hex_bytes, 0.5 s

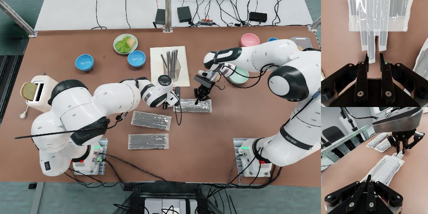R 214 991 355, -44 58 -69, -63 34 70, 0. L 0 1035 368, 0 100 0, -5 0 -100, 25. Camera 1051, -3 95 31, 100 3 0

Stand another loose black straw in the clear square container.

7AD7D885B82180B823FFF8177F77F2800800800B63
